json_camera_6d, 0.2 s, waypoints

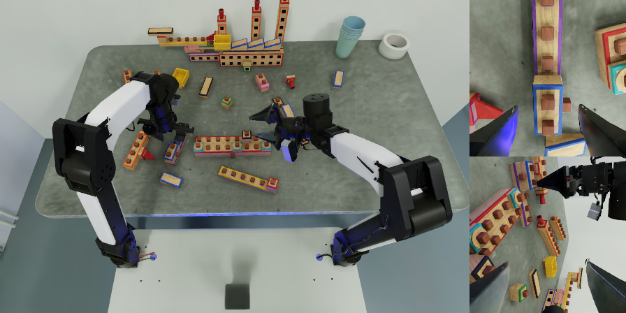R 61 -86 794, -89 -6 45, -31 -63 -71, 65. L -204 -50 876, 0 51 86, 97 20 -12, 53. Camera 823, -1 -48 -88
{"right": {"position": [0.061, -0.086, 0.794], "rotation": [-0.327, 0.774, -0.542, -0.314, -0.630, -0.711], "gripper": 0.065}, "left": {"position": [-0.204, -0.050, 0.876], "rotation": [0.238, -0.839, 0.490, 0.971, 0.203, -0.124], "gripper": 0.053}}

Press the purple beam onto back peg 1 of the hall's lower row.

{"right": {"position": [0.061, -0.086, 0.794], "rotation": [-0.328, 0.774, -0.542, -0.314, -0.630, -0.710], "gripper": 0.066}, "left": {"position": [-0.198, -0.070, 0.892], "rotation": [0.238, -0.843, 0.483, 0.971, 0.203, -0.124], "gripper": 0.054}}
